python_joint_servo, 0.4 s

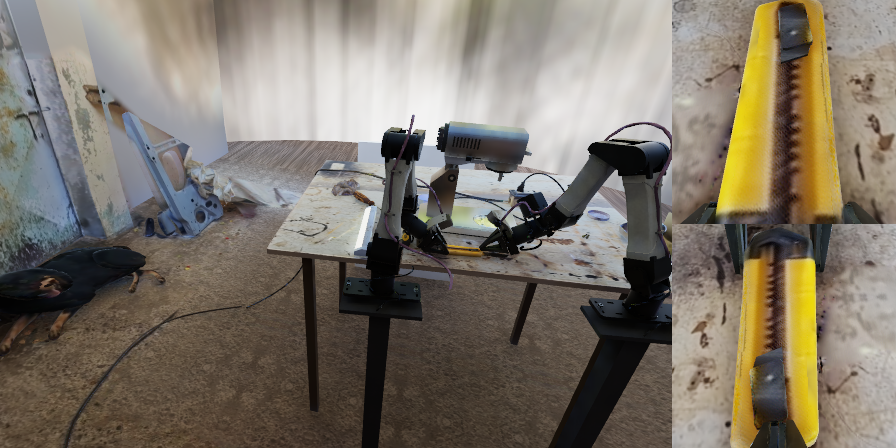R joints 32 113 40 26 -44 -35, 262 -4 32, 4 85 -52, 100 -6 -3, 0. L joints -11 113 45 -11 55 75, 269 116 16, -6 -83 -56, -100 5 3, 42. Camera -774 325 649, 87 12 -48, 14 -99 0
right.servo_j([0.564, 1.965, 0.698, 0.454, -0.776, -0.608])
right.gripper.move(0.000)
left.servo_j([-0.194, 1.979, 0.782, -0.185, 0.967, 1.307])
left.gripper.move(0.042)

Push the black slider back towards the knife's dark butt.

right.servo_j([0.605, 2.012, 0.730, 0.489, -0.750, -0.568])
left.servo_j([-0.194, 1.986, 0.785, -0.173, 0.939, 1.307])
left.gripper.move(0.000)
